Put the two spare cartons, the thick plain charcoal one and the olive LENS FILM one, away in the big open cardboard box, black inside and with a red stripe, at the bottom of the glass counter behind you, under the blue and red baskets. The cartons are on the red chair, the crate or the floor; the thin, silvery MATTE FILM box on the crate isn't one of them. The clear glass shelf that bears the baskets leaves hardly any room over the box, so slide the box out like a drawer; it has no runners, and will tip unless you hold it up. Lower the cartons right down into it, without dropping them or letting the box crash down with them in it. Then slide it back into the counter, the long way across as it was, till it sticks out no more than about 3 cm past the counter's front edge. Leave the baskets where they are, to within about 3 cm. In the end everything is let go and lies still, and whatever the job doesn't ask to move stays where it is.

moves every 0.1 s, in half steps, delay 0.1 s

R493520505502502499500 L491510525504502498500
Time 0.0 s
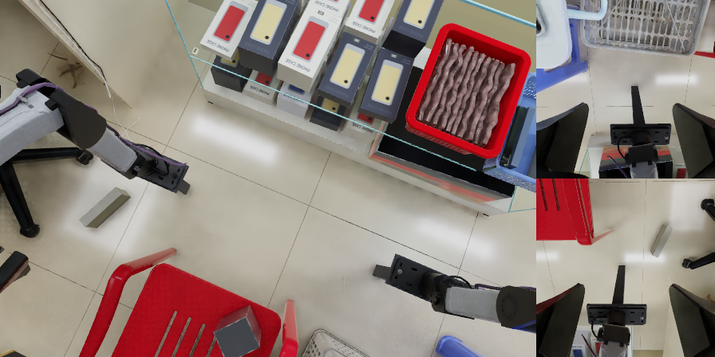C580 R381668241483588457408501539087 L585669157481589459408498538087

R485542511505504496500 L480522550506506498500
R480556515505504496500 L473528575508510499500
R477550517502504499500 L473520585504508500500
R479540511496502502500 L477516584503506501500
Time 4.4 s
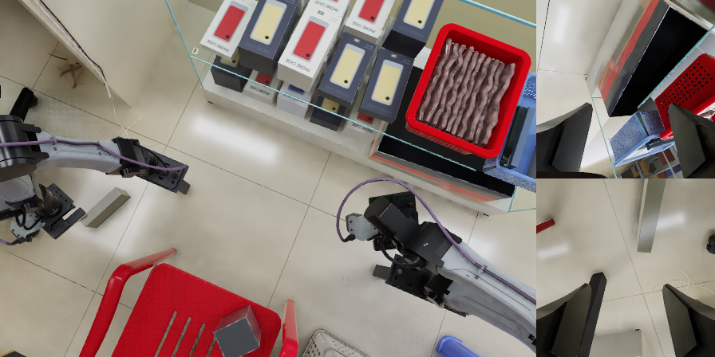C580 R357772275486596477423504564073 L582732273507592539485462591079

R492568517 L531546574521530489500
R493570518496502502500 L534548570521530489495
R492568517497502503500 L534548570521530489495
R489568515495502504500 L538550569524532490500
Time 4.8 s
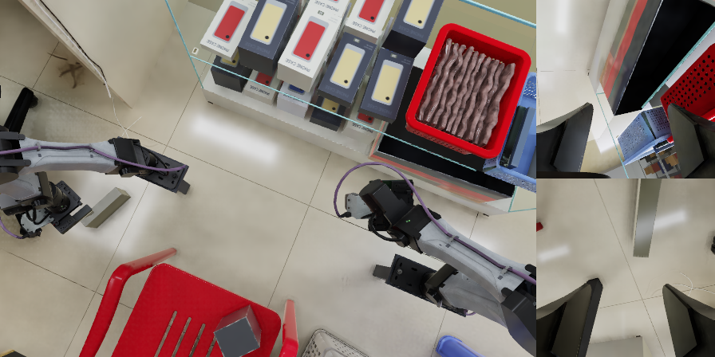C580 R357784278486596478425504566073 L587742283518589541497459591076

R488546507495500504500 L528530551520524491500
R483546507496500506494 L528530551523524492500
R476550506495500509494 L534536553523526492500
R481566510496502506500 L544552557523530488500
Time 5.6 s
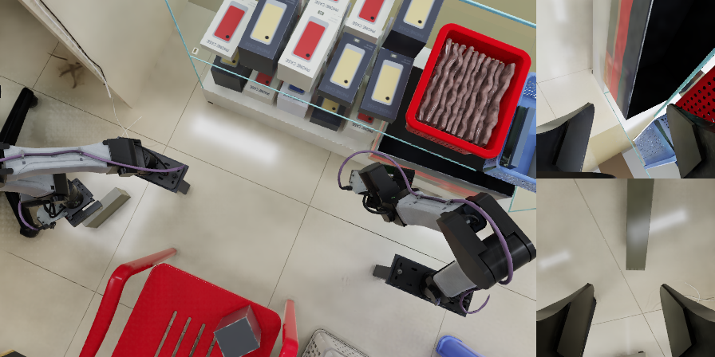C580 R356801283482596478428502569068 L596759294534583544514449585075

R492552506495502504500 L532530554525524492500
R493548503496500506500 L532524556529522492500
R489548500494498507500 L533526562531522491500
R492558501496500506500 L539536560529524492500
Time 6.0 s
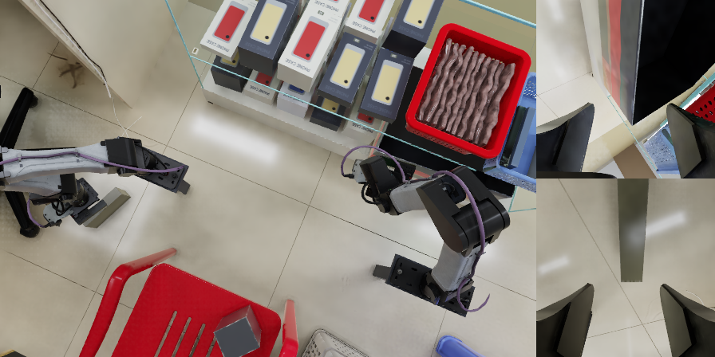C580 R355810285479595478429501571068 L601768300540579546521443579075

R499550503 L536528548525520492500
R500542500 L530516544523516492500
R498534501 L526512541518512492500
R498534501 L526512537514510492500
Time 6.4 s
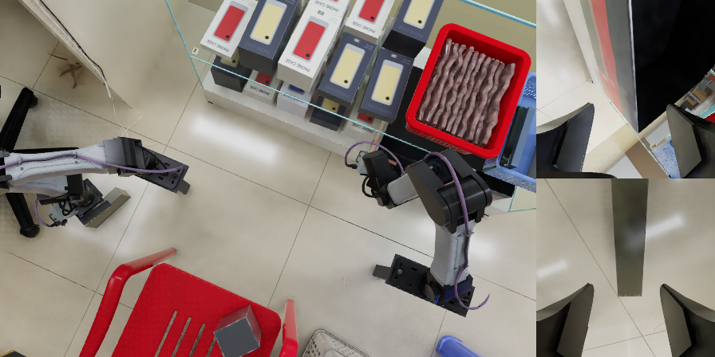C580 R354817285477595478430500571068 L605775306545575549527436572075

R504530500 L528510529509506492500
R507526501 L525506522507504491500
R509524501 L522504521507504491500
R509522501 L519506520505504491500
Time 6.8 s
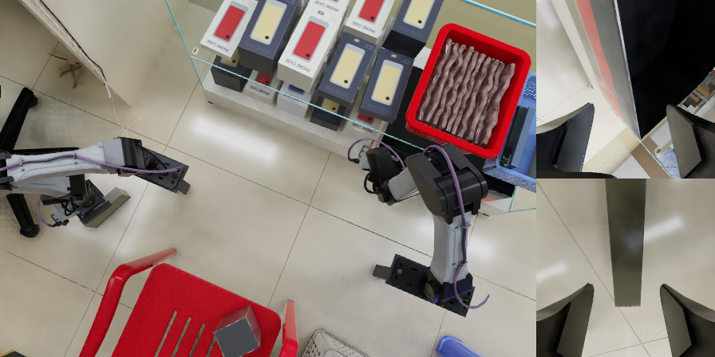C580 R353821285476595478430499571068 L607778309546573551529434569075

R509524501 L519506518505504491500
R510524502 L520506517505504491500
R510520502 L518504512502504490500
R512514502 L517500510502502490500
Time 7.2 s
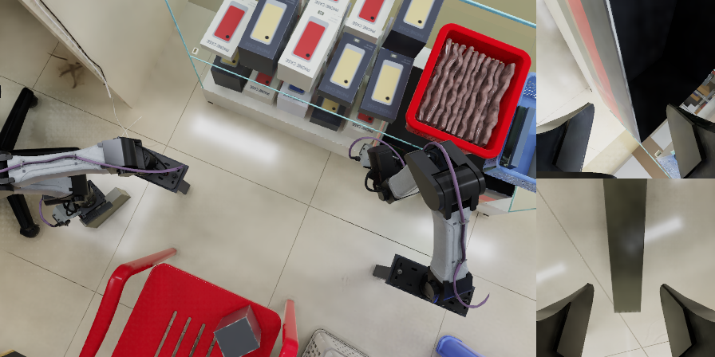C580 R353823285476594478430499572068 L609779311547572551529433568075

R512510502 L514496507502502490500
R509510501 L513496505501502493500
R512510502 L514498503501504491500
R512510502 L513498501501504491500
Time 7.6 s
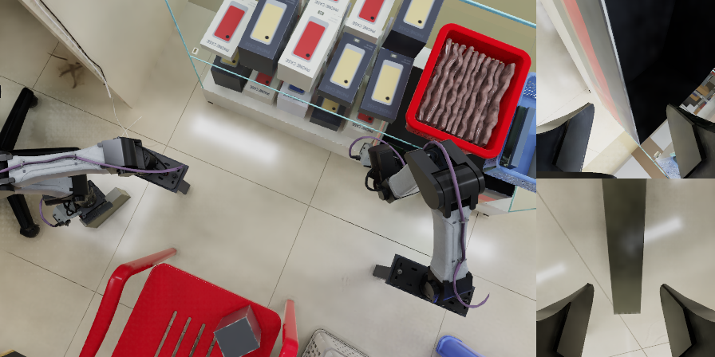C580 R353823285476594478430499572068 L609780312547572552529432567075

R512508502 L512498502501504493500
R508504499 L509496501499502494500
R503502497 L505496502
hold
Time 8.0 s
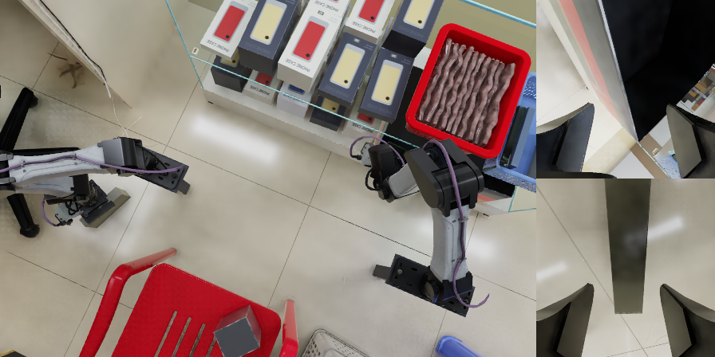C580 R354824286477595477430500571068 L610779312549570552528431567075

hold
L500502496
R504500500 L500502496
L500502496
L500502496
L500502496
L500502496
L500502496
R502510504 L508516503
R500520504 L517530508
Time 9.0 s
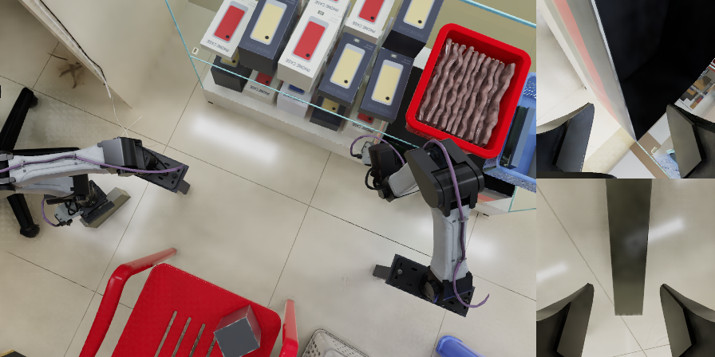C580 R354825285477594477429500571068 L611779313550569552527431567075

R500536504 L522542517
R500548504 L523542527
R497550503 L512534532502496510500
R494548502 L504530529500494515500
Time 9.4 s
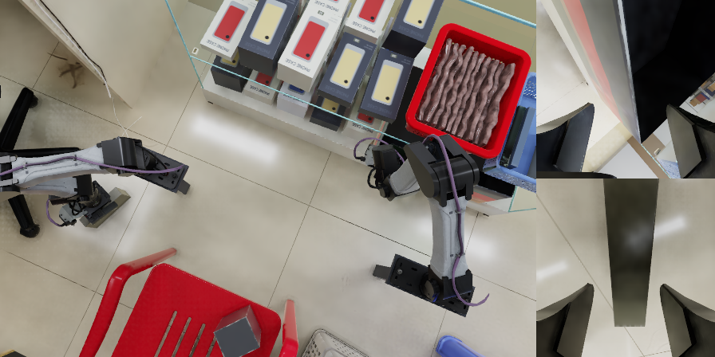C580 R355831286478595477429501571068 L616786312553570547527433569075

R489536500 L490522513490492522490
R487526499 L480520500481490526490
R488512498 L473516488473490529482
R489504500 L469518474464490533486
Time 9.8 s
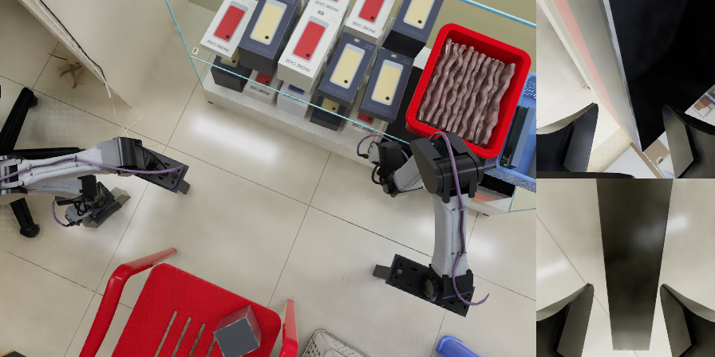C580 R356837286479595477429501571068 L618788314550573546529435570064

R489500500497500503460 L464520457457490536479
R488500498498500505460 L455524436450490536486
R488500498498500505460 L451526421447492538483
R491500499500500504465 L451528410445494539490
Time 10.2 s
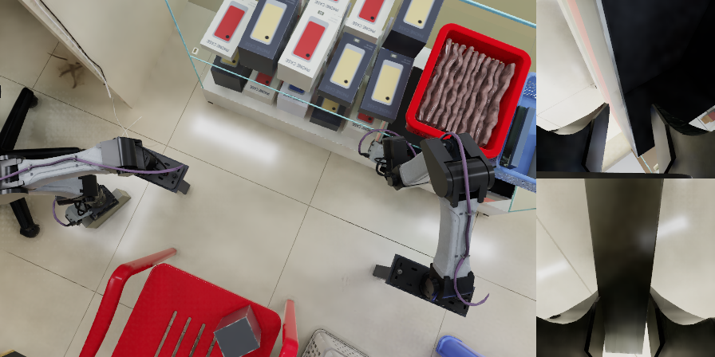C580 R356838286479595477429502571035 L617787313544581538532446578041

R491474499500500504466 L451526406443496540486
R491448499500500504466 L451524401442498538491
R484420498 L452520407446498536487
R474396496499500507490 L455516410449500533492
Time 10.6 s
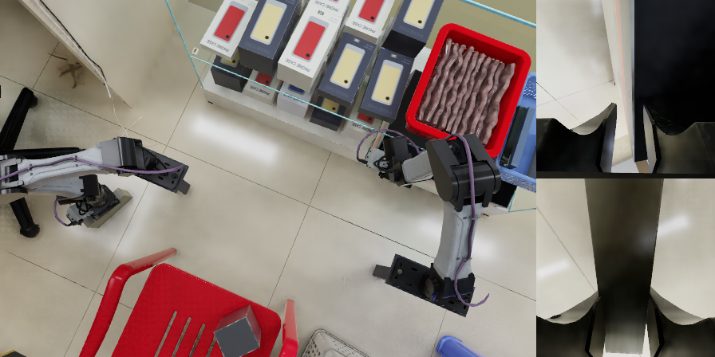C580 R358836287481595477429503571034 L613788306534591524535464587026

R453386492498500512490 L458512411451500532494
R453386492498500510490 L462508410452502529492
R470390495 L462504412453502527492
R488394498 L465500417455502526495
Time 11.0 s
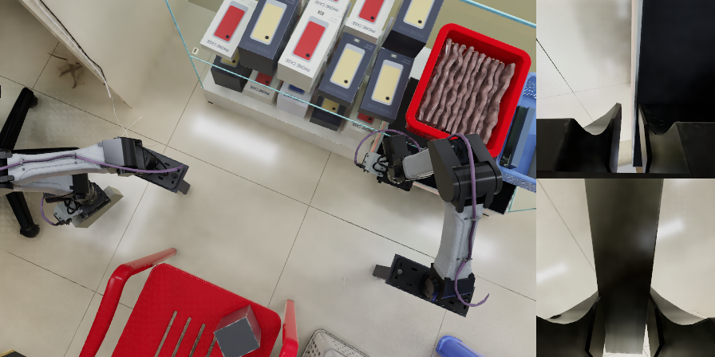C580 R354820286476594476429500571034 L610790300526596509536482591016

R501422502 L469498437466504521500
R504422500 L473496453475504517495
R504416500 L478496459480504515495
R504398500 L481496465482504514500
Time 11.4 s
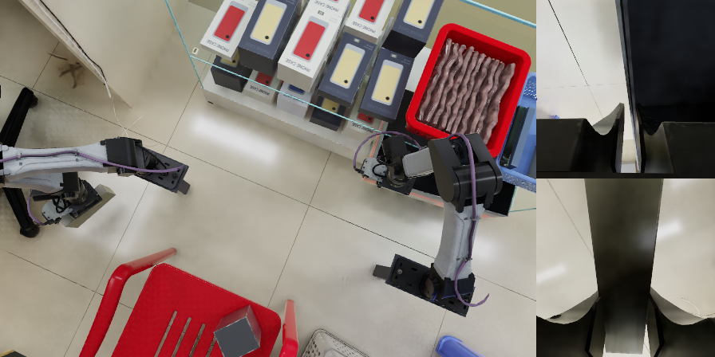C580 R353808286476594476429500571034 L608791295522598499537493593010

R498416501 L481496467484504513500
R496418500 L481496467486504513492
R507416501 L485496470488504512492
R512406502 L486496471489508509500
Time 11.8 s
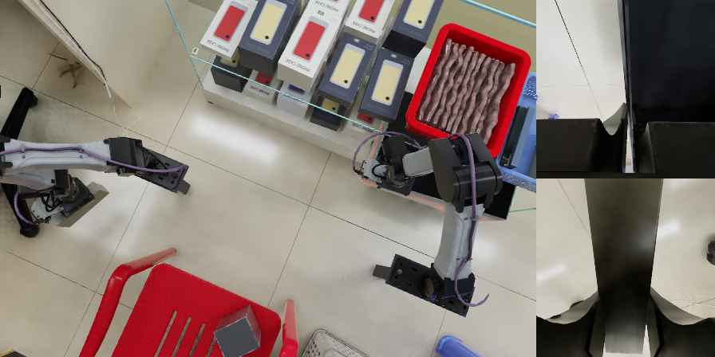C580 R352796286475594476429500571034 L607791294520598497535496593004

R510418502 L490496476492508508500
R510432502 L491496480492506508500
R517442504 L493498483493506505497
R519446505501500493490 L495500489497504503497
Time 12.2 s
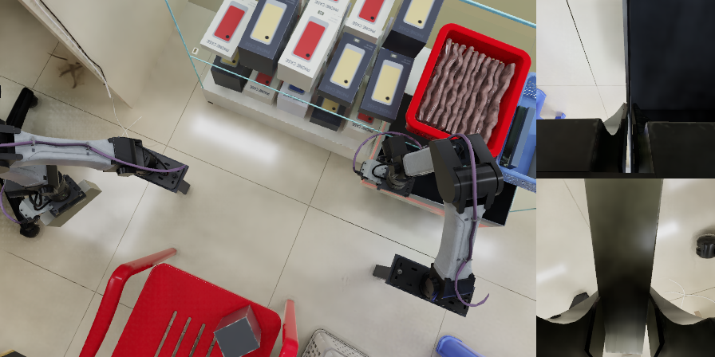C580 R351785285475594476429499571035 L606790292517598493537500593004

R517448504 L498502490
R512454502 L499502494
R512460502 L498502496
R512464502
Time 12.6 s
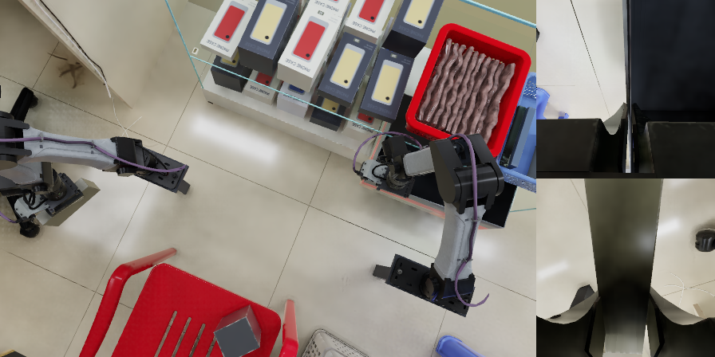C580 R352779286476594476429500571035 L606790291516598492538501592004

R512464502
R510464502
R507464501
R507468501
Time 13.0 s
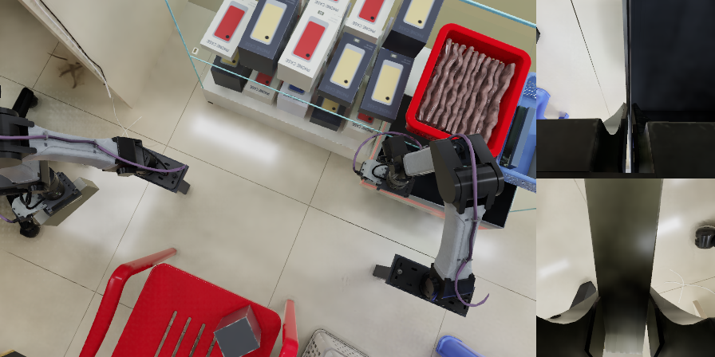C580 R353776286477594476429500571035 L606790291516598492538501592004

R507474501
R507480501
R505482502
R504480500
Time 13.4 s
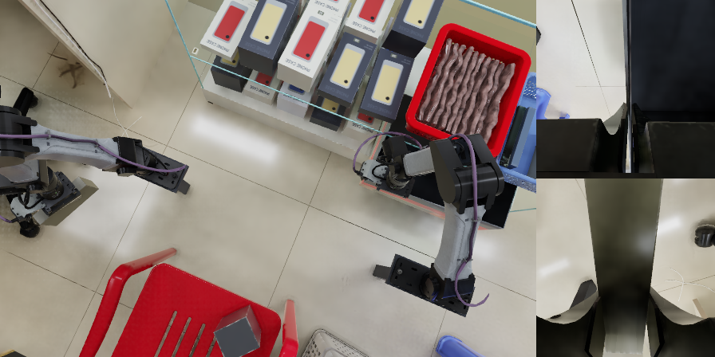C580 R353775286477594476429501571035 L606790291516598492539501592004

R503484501
R503490501
hold
R504502500
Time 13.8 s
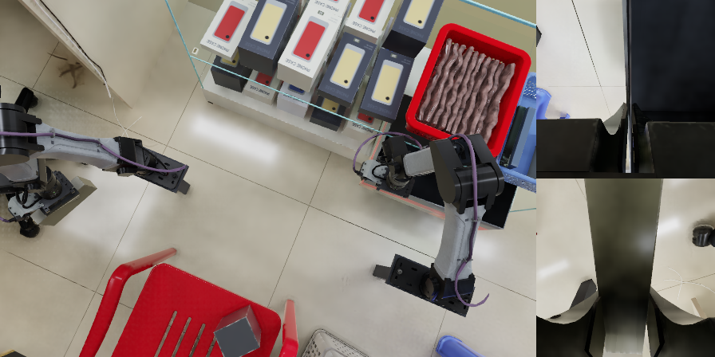C580 R353773286477594476429500571034 L605790291516598492539501592004

hold
hold
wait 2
R506472493501494502490 L492490475
R513444486503490501490 L481478450503498497497
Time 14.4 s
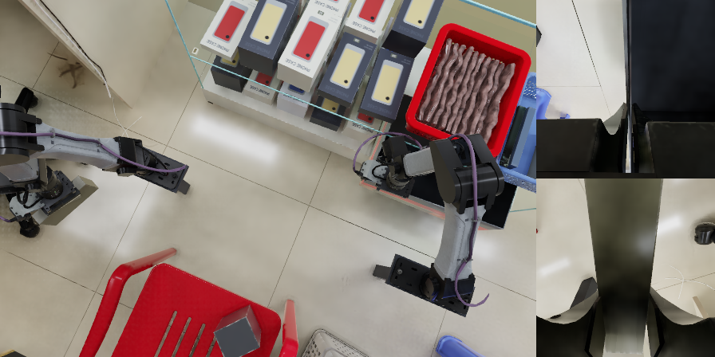C580 R354773286477595476429501571034 L605790291516598492539501592004

R513448486503490501490 L483480455
R523444482506488498490 L479478461504496494497
R540446481508486492490 L479480472510494493497
R547434478509484492490 L476476460510492493497
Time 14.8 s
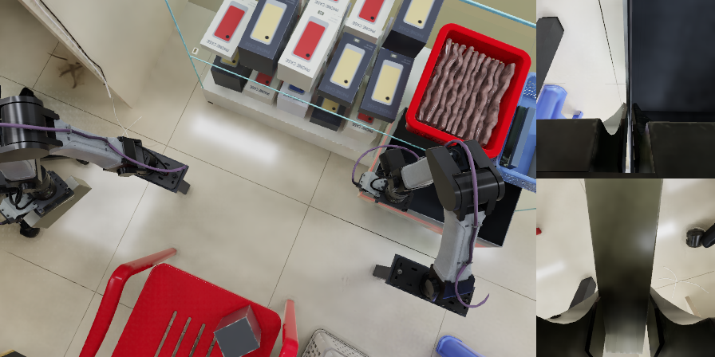C580 R354763284476594475426499568034 L603788279514598489542504591004

R533448486508488494490 L483480477510492493497
R534448488509488496490 L483486486512492493497
R540446487511488495490 L480488483514492492497
R542430480511484500490 L474488470515492494497
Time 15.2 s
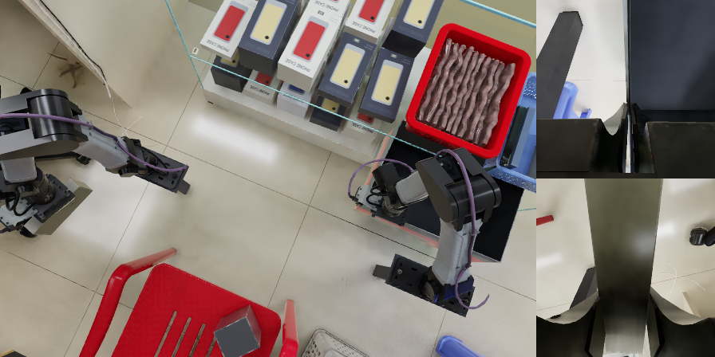C580 R360754280479594474421500562034 L599786268514598487542506590004

R528442484509488501490 L480488484515492494497
R529442486509490501490 L482490494517494493497
R533440486509490501490 L479492496517494495497
R541428478508488503490 L476490484517492495497
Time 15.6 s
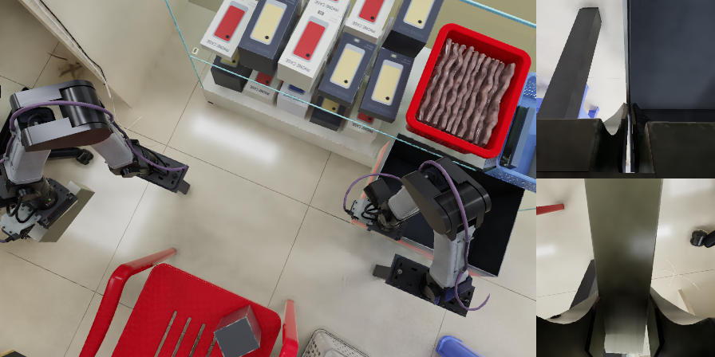C580 R367745276482594473415499553034 L595785258514598486542507590004

R525438483506492504490 L482492499519492494497
R530442483506492504490 L474494511519492494497
R537442484507492501490 L463496520521492493497
R547432478506488504490 L457494521522490491497
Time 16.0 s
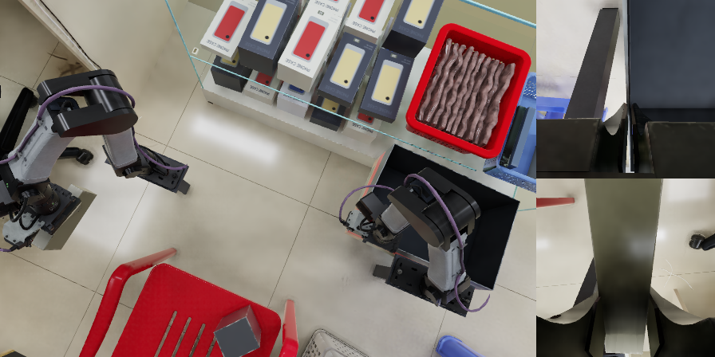C580 R374736272483594471411498545034 L591784249512598484543510590004

R532442484504492505490 L469494530522490491497
R535442485504492505490 L469494544521490489497
R543444488504492505490 L463492557521490489497
R553434482502486506490 L455492563521486489497
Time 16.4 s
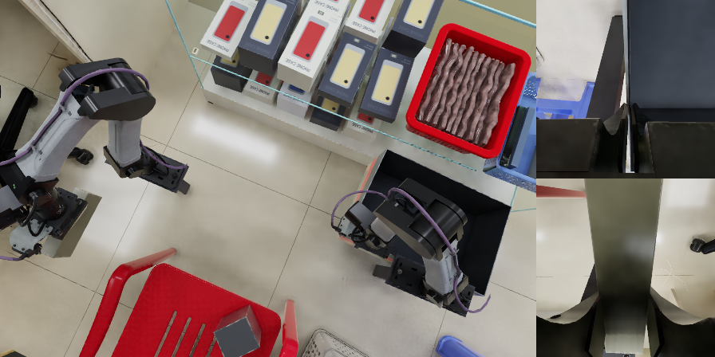C580 R382729269486594469407498536034 L584784247511598484543510590004

R536444487501492506490 L471492554519484488497
R537446489502492504490 L482490545517486484497
R544446490502490504490 L489490540514486481497
R556438485500484504490 L483490542513486479497
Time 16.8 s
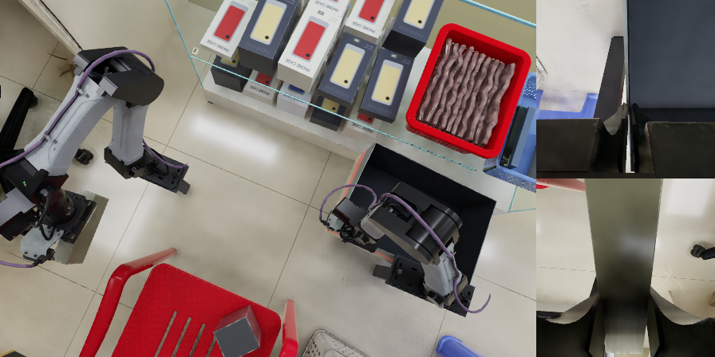C580 R391721266489594466404498526034 L576785251508599487543508590004

R540446487498492505490 L488492542514484481497
R540448492498492505490 L489496541514484481497
R548450495499490503490 L496496536513482479497
R560442492497484503490 L493498535512482477497
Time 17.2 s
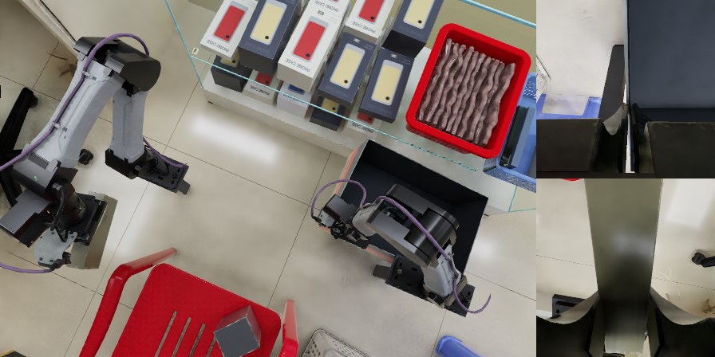C580 R401715264494593464401499514034 L570784253508599488543508590004

R542448491495490504490 L498496536513482479497
R542450495495490504490 L495498539514482481497
R547452497496488502490 L495496539514484481497
R562444497494482501490 L490498539514484481497
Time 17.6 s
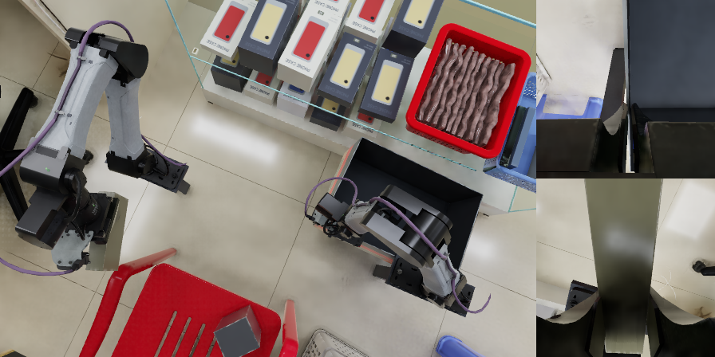C580 R411709264501592462400501501034 L566784255509599487542508590004

R542452495494490502490 L496498536514482481497
R543454499494490501490 L495498535514482481497
R549454503496488500490 L495498535514482481497
R560450503493480499490 L492498536514482481497
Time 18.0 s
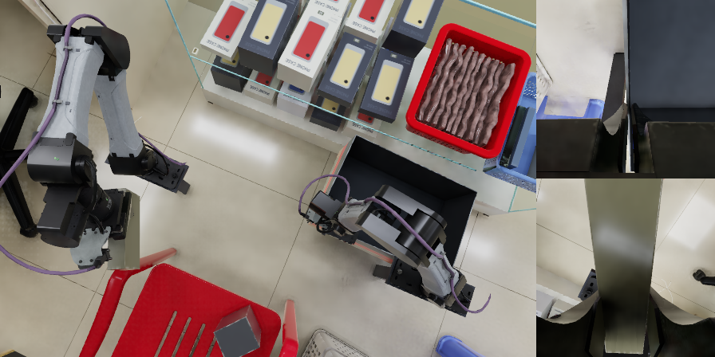C580 R421703265509592462401504487034 L562784257509599487541508591004

R565446505492480497490 L490498539514482481497
R566450507494480496490 L489496540514482483497
R562454508496482495490 L492496538514482481497
R563458510496482495490 L493496535514482481497
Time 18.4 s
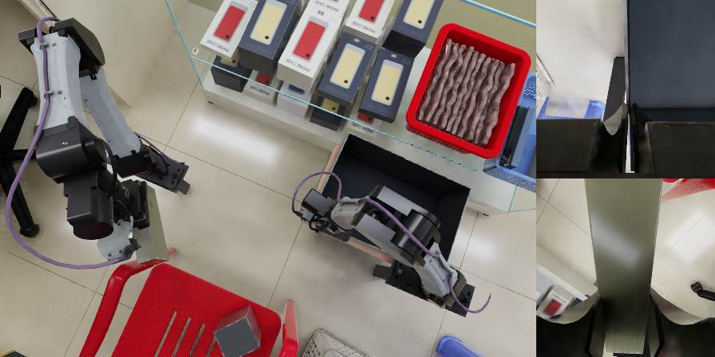C580 R434697269521591463406508467034 L557784258509599488541508591004

R565458514498482494490 L493498535514482481497
R563464510498482496490 L497498534514482481497
R566466511500482496490 L497498534514482483497
R569468514500480496490 L495496535514482483497
